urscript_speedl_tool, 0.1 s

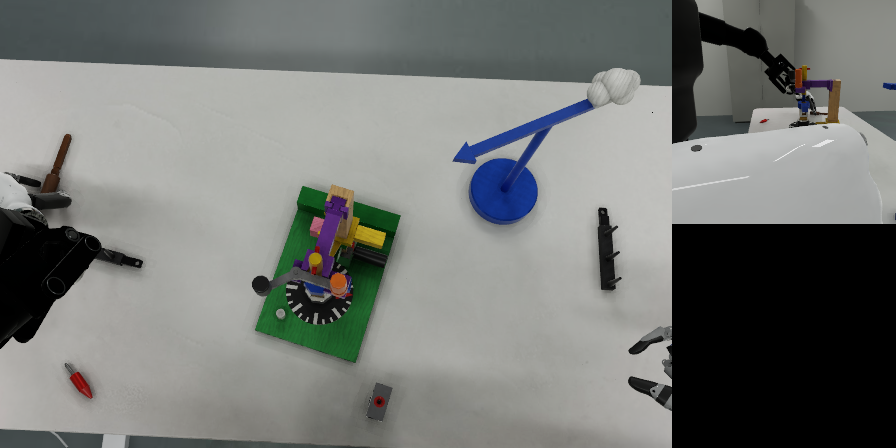R 307 730 73, -99 -1 14, 14 0 99, 23, tips -42 131 183, -42 175 195, -48 131 147, -67 136 137, -87 143 129. L -416 945 348, 22 80 56, -94 2 35, 32, tips 17 108 196, 16 173 200, 28 130 154, 49 134 148, 71 139 144. Camera 956, 0 96 30, 100 0 0

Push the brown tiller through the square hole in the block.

speedl(in_tool([0.000, 0.000, 0.000, 0.00, 0.00, 0.00]), a=5) # right
rq_move(172) # right
set_thumb([0.000, 0.000, 0.000]) # right
set_index([0.000, 0.000, 0.000]) # right
set_middle([0.000, 0.000, 0.000]) # right
set_ring([0.000, 0.000, 0.000]) # right
set_little([0.000, 0.000, 0.000]) # right
speedl(in_tool([0.000, 0.000, 0.000, 0.00, 0.00, 0.00]), a=5) # left
rq_move(188) # left
set_thumb([0.000, 0.000, 0.000]) # left
set_index([0.000, 0.000, 0.000]) # left
set_middle([0.000, 0.000, 0.000]) # left
set_ring([0.000, 0.000, 0.000]) # left
set_little([0.000, 0.000, 0.000]) # left
